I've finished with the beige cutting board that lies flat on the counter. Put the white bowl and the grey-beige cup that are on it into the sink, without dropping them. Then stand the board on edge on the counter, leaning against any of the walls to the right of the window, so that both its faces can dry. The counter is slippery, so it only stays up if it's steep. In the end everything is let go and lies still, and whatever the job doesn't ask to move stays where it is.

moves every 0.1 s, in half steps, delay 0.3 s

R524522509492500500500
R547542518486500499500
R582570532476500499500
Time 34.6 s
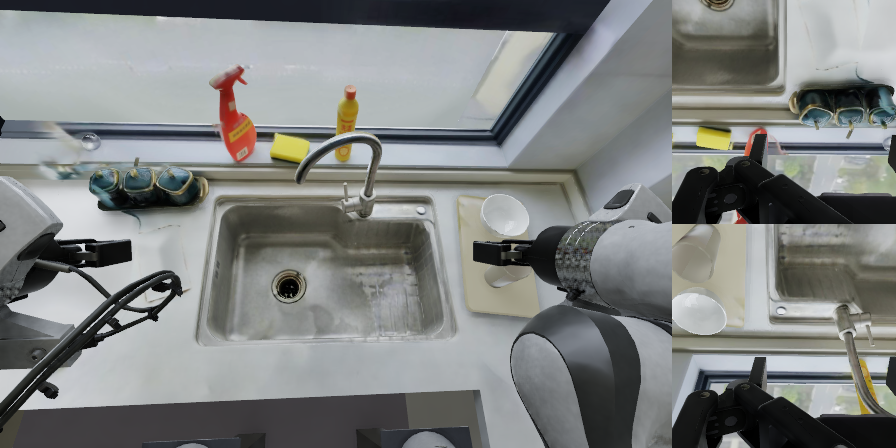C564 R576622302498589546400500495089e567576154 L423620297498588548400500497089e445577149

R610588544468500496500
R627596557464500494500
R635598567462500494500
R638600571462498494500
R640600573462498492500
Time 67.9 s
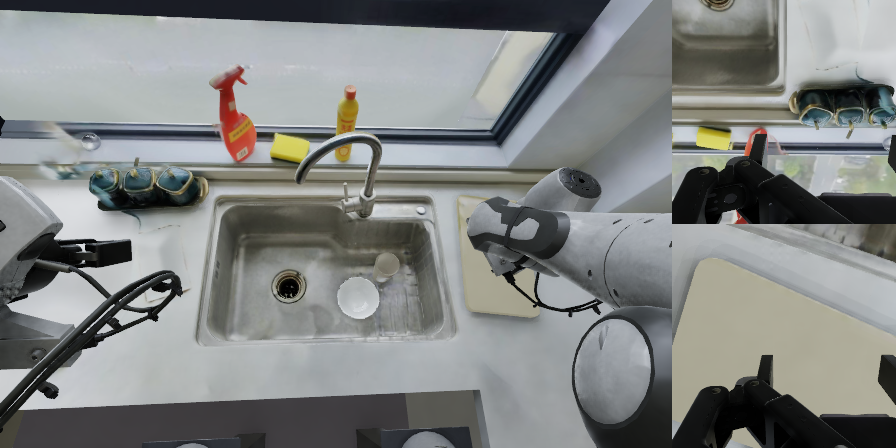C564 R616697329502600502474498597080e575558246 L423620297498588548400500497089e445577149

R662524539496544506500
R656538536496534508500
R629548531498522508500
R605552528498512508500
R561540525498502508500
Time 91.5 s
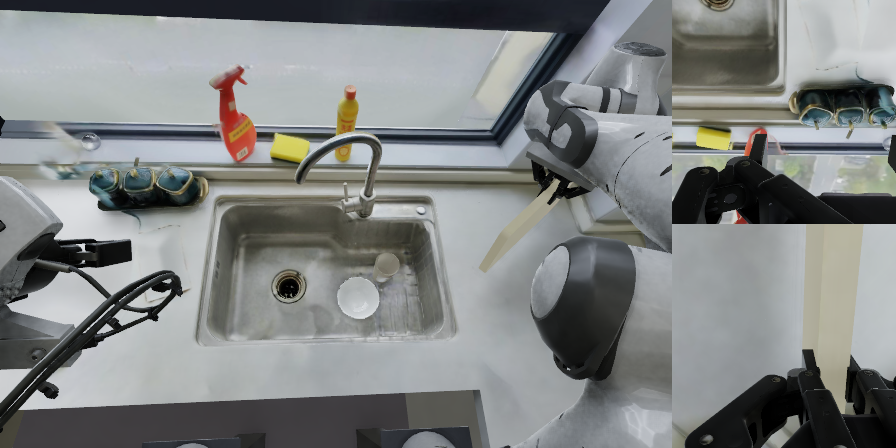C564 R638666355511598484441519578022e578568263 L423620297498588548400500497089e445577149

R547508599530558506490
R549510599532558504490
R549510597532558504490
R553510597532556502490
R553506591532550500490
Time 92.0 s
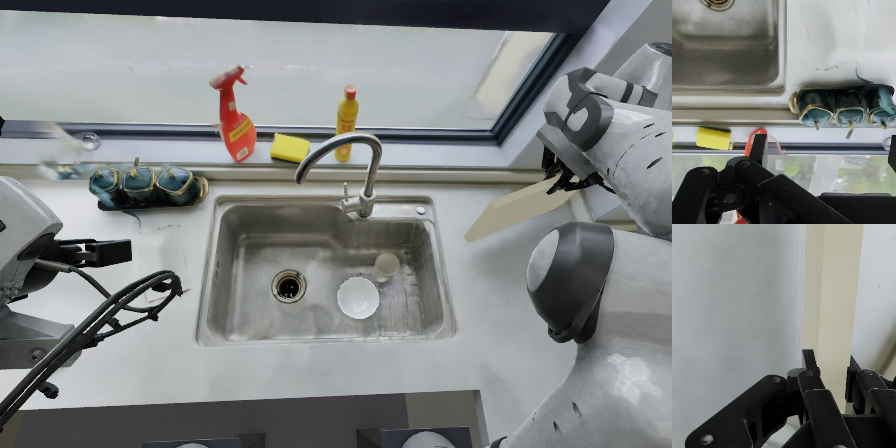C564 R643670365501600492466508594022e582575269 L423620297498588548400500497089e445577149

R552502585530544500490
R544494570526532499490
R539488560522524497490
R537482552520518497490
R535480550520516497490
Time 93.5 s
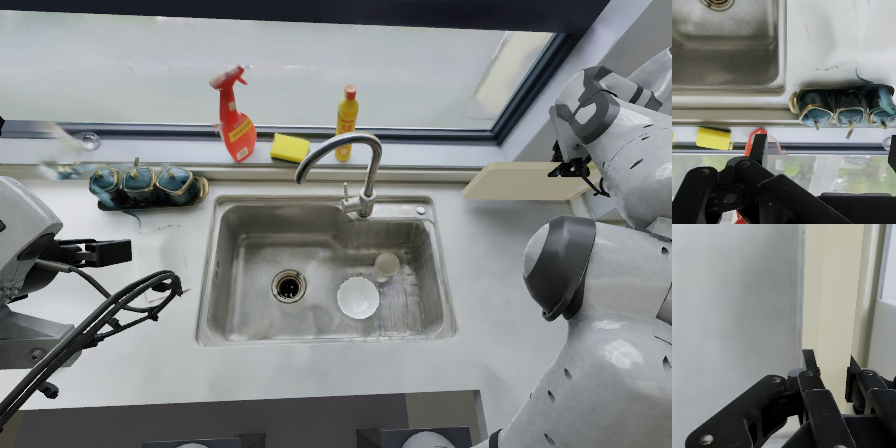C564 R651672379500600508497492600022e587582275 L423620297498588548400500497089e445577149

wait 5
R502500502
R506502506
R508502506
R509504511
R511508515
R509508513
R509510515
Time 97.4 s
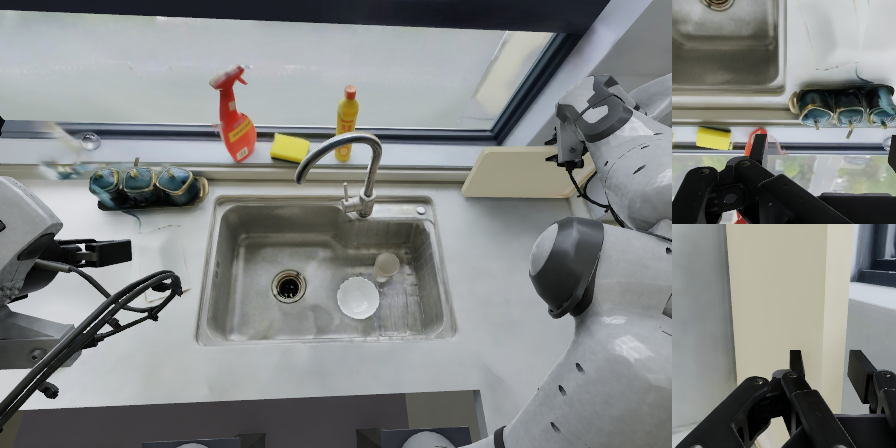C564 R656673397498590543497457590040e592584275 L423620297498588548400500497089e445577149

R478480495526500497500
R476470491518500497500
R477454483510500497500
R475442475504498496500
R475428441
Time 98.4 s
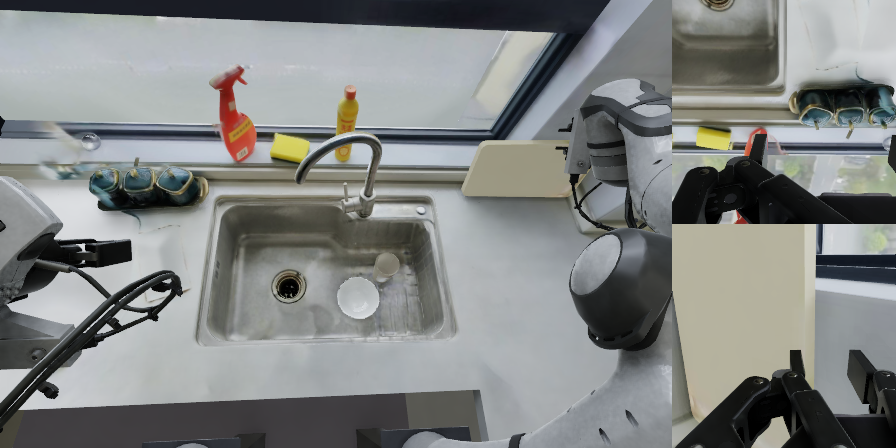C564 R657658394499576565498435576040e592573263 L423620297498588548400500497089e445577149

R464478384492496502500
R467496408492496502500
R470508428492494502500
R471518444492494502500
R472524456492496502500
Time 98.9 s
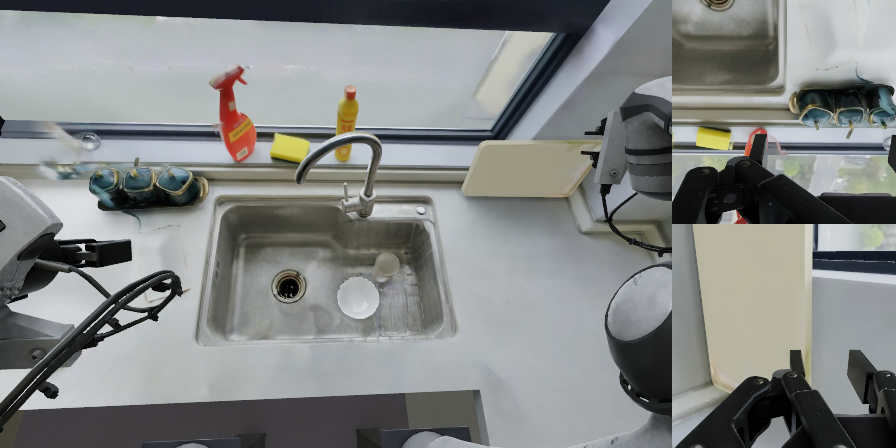C564 R658646380500576566498434576040e588563252 L423620297498588548400500497089e445577149

R476526461492496502500
R476524463492496502500
R480520467492496502500
R483514473494498500500
R489510483
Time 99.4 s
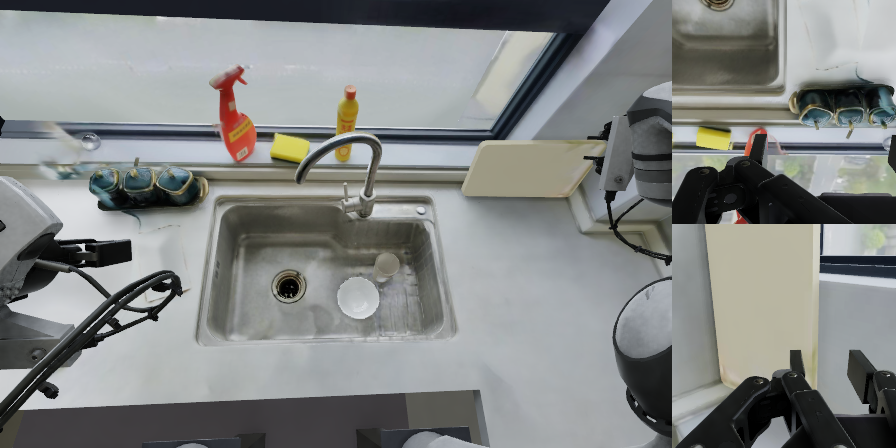C564 R656646376498576565498435576040e586561248 L423620297498588548400500497089e445577149

R492506492
R498504500
R504502504
R508500504
R508500504
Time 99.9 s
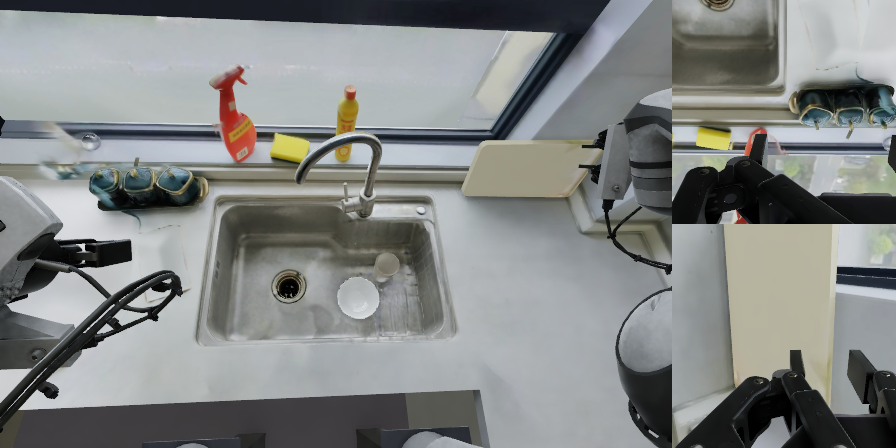C564 R653647372497578563497437578040e585559246 L423620297498588548400500497089e445577149

R506500506
R506500506
R504500506
R504500506
R504500506
R504500506
R506500506
R504500506
R504502506
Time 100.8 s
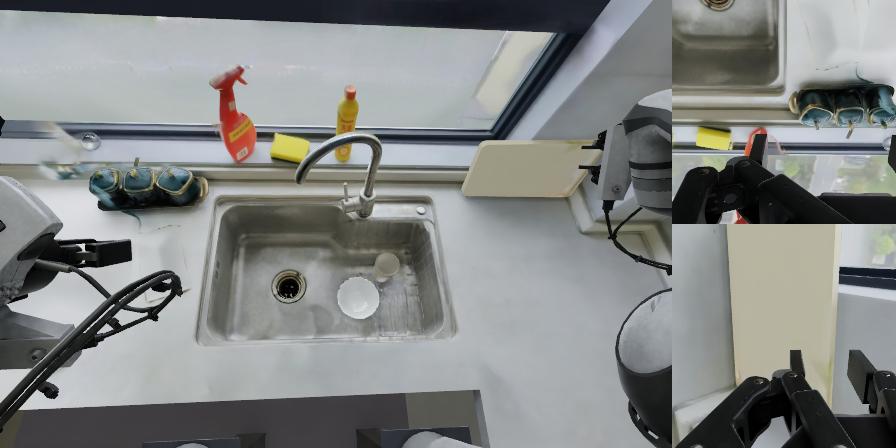C564 R653648371497578562497438578040e585559246 L423620297498588548400500497089e445577149

R502502506
R502504504
R502502504
hold
hold
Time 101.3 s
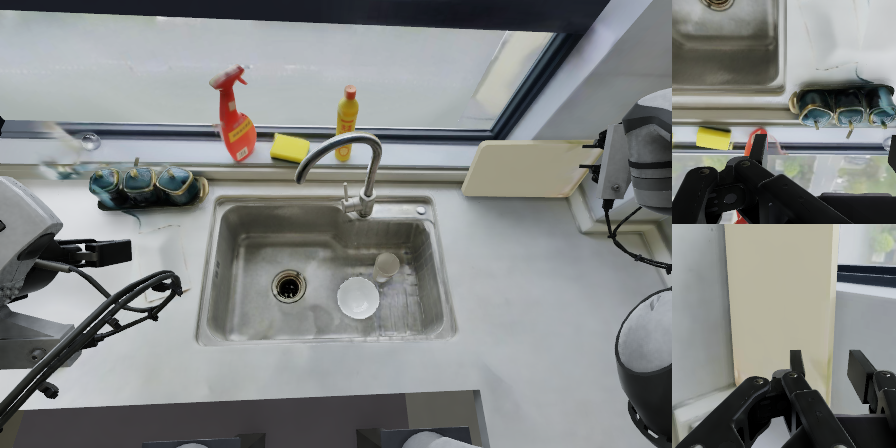C564 R654647372498578563497437578040e585560246 L423620297498588548400500497089e445577149

hold
hold
hold
hold
hold
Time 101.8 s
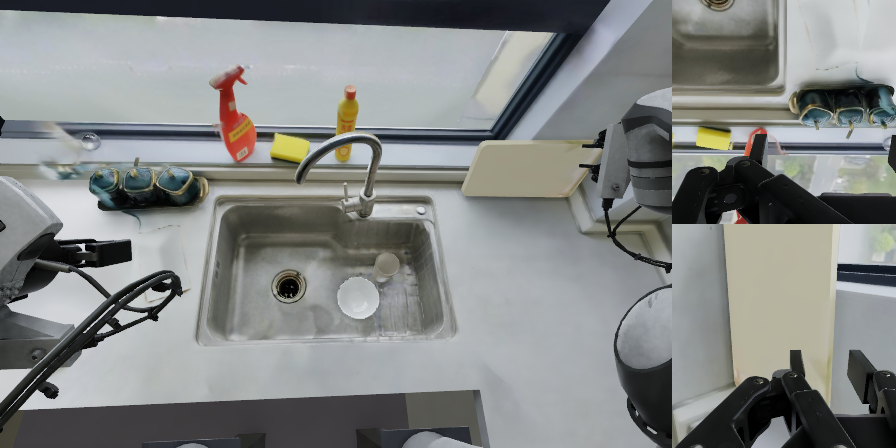C564 R654648372498578563497437578040e585560247 L423620297498588548400500497089e445577149

hold
hold
hold
hold
hold
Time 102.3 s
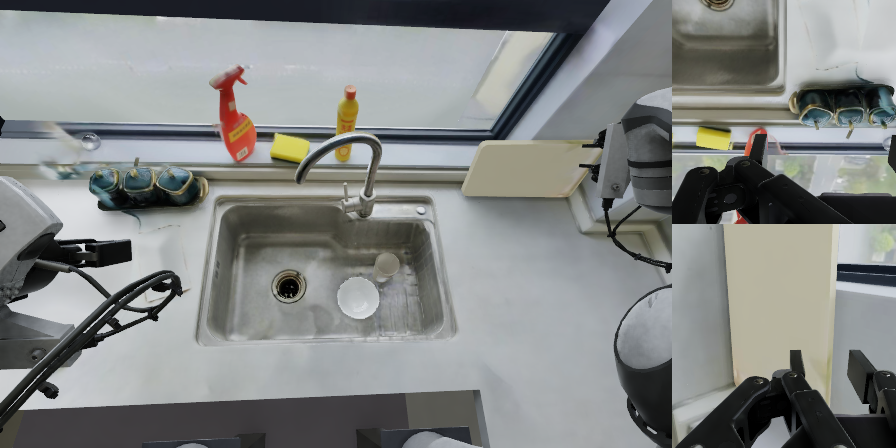C564 R654648372498578563497437578040e585560247 L423620297498588548400500497089e445577149

hold
hold
hold
hold
hold
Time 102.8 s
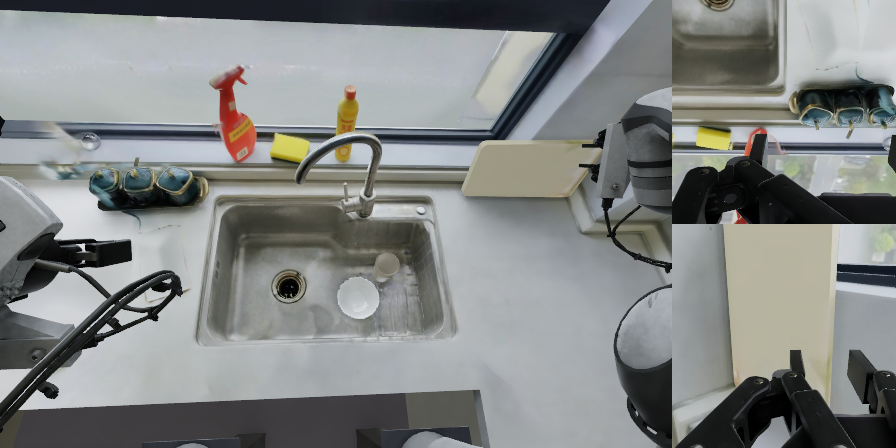C564 R654648372498578563497437578040e585560247 L423620297498588548400500497089e445577149

done
